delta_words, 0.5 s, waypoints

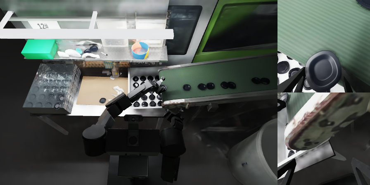R 254 1166 472, -1 62 78, 85 41 -31, 99. L 185 1132 690, 65 69 31, 48 -6 -87, 62. Camera 1367, -1 87 50, 100 1 0

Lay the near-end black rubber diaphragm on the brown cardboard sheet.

R away 1 tipaway 0 L left 15 up 24 tipaway 0 close 40
